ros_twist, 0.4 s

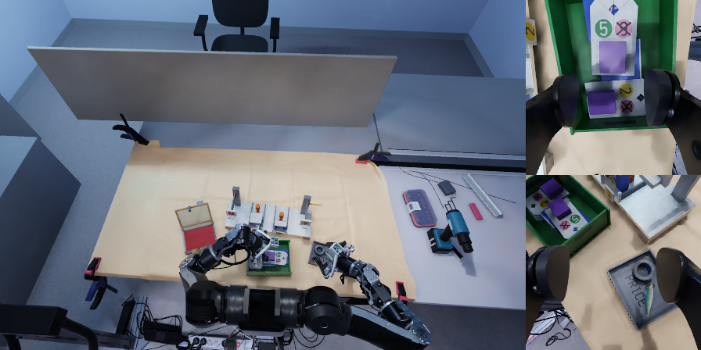R 245 -214 166, 57 63 -52, 74 -67 0, 75. L 261 -1 99, 1 -48 -87, -100 1 -2, 58. Camera -143 1 1255, 55 2 -83, 5 -100 1

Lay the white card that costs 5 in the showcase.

right_twist: {linear: {x: 0.000, y: 0.000, z: 0.000}, angular: {x: 0.00, y: 0.00, z: 0.00}}
right_gripper: {position: 0.076}
left_twist: {linear: {x: -0.006, y: -0.030, z: -0.024}, angular: {x: -0.02, y: 0.02, z: -0.03}}
left_gripper: {position: 0.059}
